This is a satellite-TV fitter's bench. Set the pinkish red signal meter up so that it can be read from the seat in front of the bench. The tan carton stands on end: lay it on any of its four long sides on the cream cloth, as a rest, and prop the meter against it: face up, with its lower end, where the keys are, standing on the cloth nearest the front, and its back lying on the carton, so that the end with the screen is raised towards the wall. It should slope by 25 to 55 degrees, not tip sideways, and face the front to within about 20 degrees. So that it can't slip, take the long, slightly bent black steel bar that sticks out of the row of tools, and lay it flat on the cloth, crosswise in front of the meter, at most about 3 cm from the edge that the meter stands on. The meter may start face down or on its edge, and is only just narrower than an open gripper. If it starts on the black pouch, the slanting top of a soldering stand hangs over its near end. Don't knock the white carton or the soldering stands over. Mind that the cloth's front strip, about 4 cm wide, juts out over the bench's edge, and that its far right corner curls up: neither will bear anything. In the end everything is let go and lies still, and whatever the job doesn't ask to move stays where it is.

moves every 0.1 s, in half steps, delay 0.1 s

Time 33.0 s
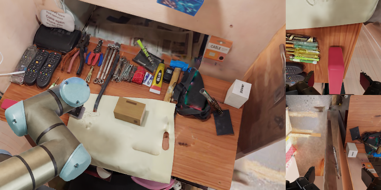C566 R608623278513587547404499528087 L411703323443581514476500403087

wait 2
L492510500
L486520503
L480526505
L484518505500498500500
L486516503500498500484
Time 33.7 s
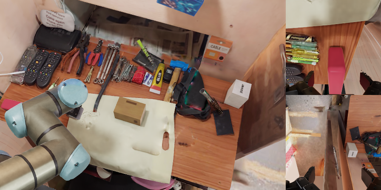C566 R608623278513587547404499528087 L408706323443581514476500403087

L488518503500498500484
L486520503500500500485
L486518503
L488516503
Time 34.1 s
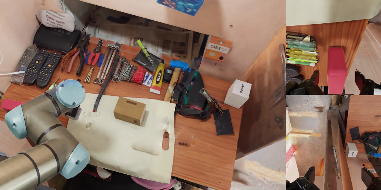C566 R608623278513587547404499528087 L406709324443581513477500403071

L490514503
L492512502
L492510500
L492510500
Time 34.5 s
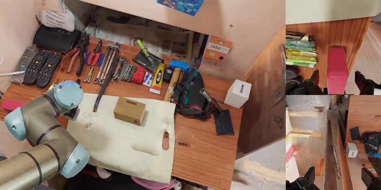C566 R608623278513587547404499528087 L404711324443581513477500403071

L492510500
L494510502
L494508502500500502494
L496506502500500502494
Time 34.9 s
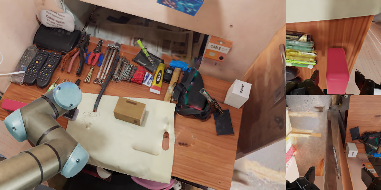C566 R608623278513587547404499528087 L403713325443581513477500403071

L496506500500500500495
L496506500
L496506500
L496506500
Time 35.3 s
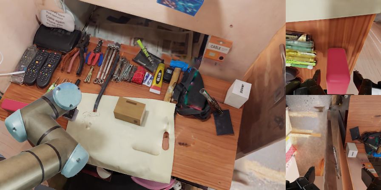C566 R608623278513587547404499528087 L402714325443581513477500403065

L496504500
L496504500
L496504500
L496506500
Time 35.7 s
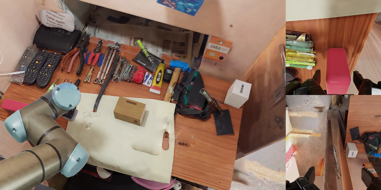C566 R608623278513587547404499528087 L402715325443581513477500403065

L496506500
L498504500
L498504500
L496504500
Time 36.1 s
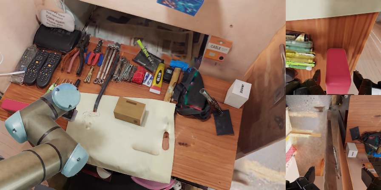C566 R608623278513587547404499528087 L401716325443581513477500403065

L496504500
L498502500500500500460
L500500500500500500460
L500500500500500500460
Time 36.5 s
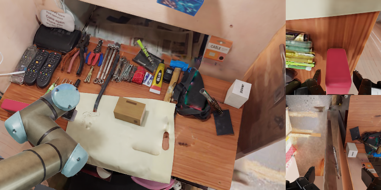C566 R608623278513587547404499528087 L401716325443581513477500403056

L500500500500500500460
L500500500500500500460
L500500500500500500460
L500500500500500500460
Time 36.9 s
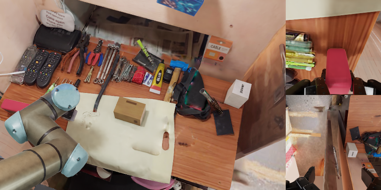C566 R608623278513587547404499528087 L401716325443581513477500403041

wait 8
L498492500500500494490
L494484502497500488490
L492476502495500480490
L492472504495500476490
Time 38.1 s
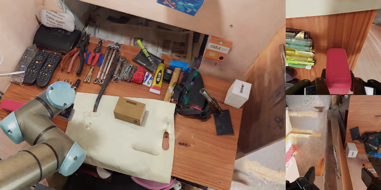C566 R608623278513587547404499528087 L400715325447584512477500403041

L492470502495500474490
L490470505495500474490
L488472505495500474490
L488472507495500474490
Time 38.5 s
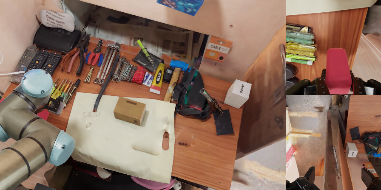C566 R608623278513587547404499528087 L398710326461591509477499403041

L492478504497500482490
L490478505497500482490
L486478505495500478490
L482472507495500474490
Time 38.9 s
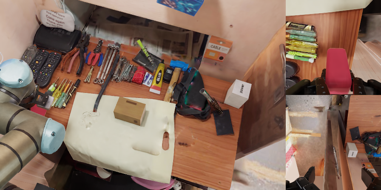C566 R608623278513587547404499528087 L396706326473596506477500403041

L488480505495500480490
L488482503497500482490
L486480505495500478490
L480476505495500474490
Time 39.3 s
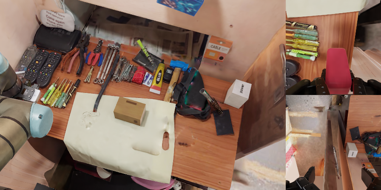C566 R608623278513587547404499528087 L393702327486599503477500403041

L486482505495500480490
L486482505497500484490
L486478505495500484490
L482472505495500480490
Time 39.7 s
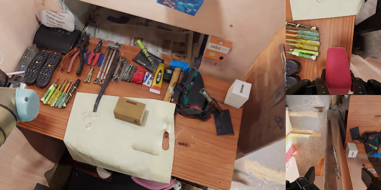C566 R608623278513587547404499528087 L391698328499600500477500403041

L488482505497500484490
L494480502500500492490
L500474502
L500470502
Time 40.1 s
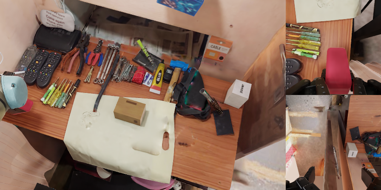C566 R608623278513587547404499528087 L388695328507600498477500403041

L500482502
L500494502
hold
hold
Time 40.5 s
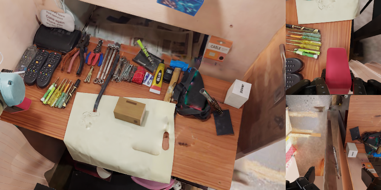C566 R608623278513587547404499528087 L388692328507600498477500403041

L522496503496500494490
L578492504485500481490
L648482502468500464490
L698466496456498454490
L708450487450494455490
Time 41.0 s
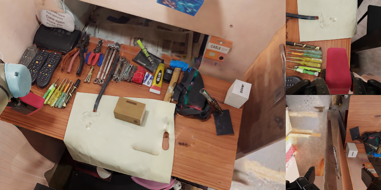C566 R608623278513587547404499528087 L405690328521597485476491403041

L683444482452492464490
L624458487465494476490
L558478495483498489490
L514494499
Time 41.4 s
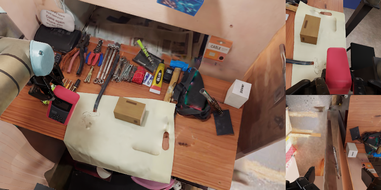C566 R608623278513587547404499528087 L435682326541583463476470408041

hold
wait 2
L524506501494500496490
L580522504477496489490
L650542502455492480490
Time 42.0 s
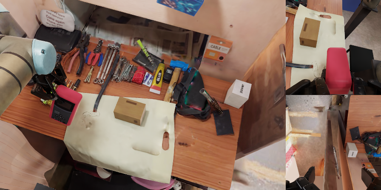C566 R608623278513587547404499528087 L438682326543581460475468409041

L698556498439486477490
L710560489433484480490
L682556486439486487490
L624540487458490492490
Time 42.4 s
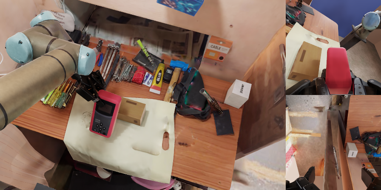C566 R608623278513587547404499528087 L472691325556556439476440424041

L556520493480496497490
L514506497
hold
hold
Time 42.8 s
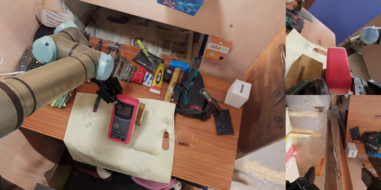C566 R608623278513587547404499528087 L483695324559546434477431432041

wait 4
L500504500
L500508500
L500510500
L500510500
L500508500
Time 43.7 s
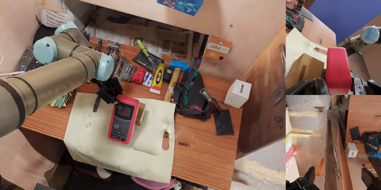C566 R608623278513587547404499528087 L483696324559546434477431432041

L500508498
L500506498
L500506498
L500504500
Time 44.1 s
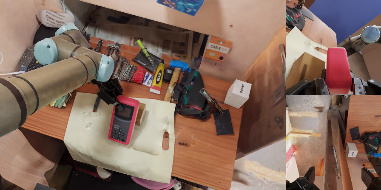C566 R608623278513587547404499528087 L483697324559546434477431432041

L500504500
L500506500
L500506500
L500506500
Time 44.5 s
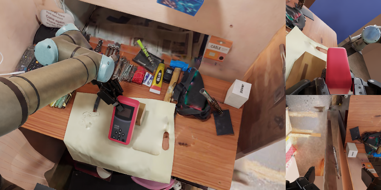C566 R608623278513587547404499528087 L483698324559546434477431432041

L500506498
L500506498
L500506498
L500506500
